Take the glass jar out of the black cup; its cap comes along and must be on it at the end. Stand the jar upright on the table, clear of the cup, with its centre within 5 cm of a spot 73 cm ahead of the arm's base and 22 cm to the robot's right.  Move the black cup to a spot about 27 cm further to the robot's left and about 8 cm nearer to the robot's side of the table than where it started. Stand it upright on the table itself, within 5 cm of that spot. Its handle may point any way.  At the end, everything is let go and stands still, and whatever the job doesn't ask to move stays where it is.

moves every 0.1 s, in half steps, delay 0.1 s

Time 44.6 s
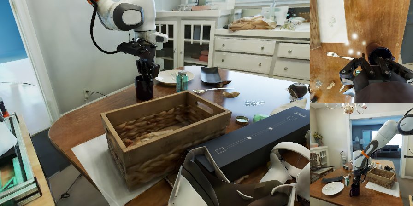C527 R486577449500600500436500577035e405443396

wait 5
R500454498
R500410498
R500368498
R498344498
R495384495
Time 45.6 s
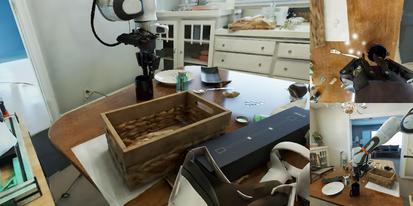C527 R487566450499600499436500577035e402441394

R493434495
R493480495
R495508495
R497514495
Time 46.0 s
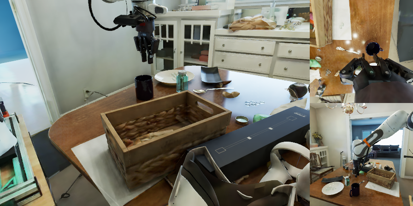C527 R487553450500600500436500577035e396437390

R498512498
R500506498
hold
hold
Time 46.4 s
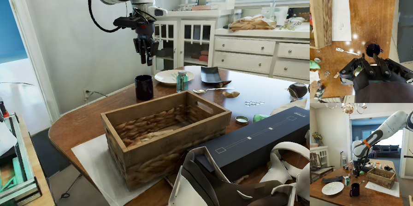C527 R486555449499600499436500577035e396437390

R504498501
R504498501
R504498501
hold
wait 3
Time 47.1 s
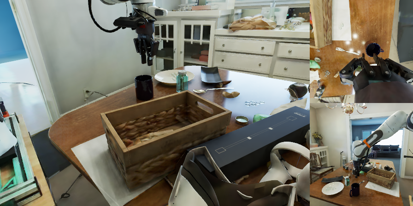C527 R486555449500600500436500576035e396437390

hold
hold
hold
hold
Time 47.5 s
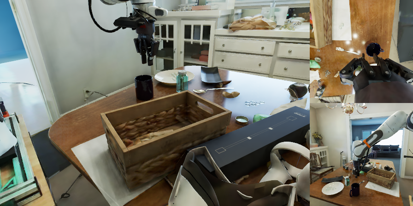C527 R487555449500600500436500576035e396437390

hold
hold
hold
hold
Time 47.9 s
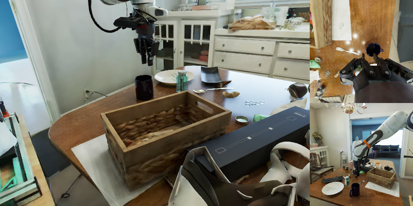C527 R487555449500600500436500576035e396437390

hold
hold
hold
hold
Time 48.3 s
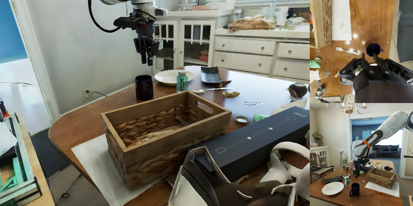C527 R487555449500600500436500576035e396437390

done
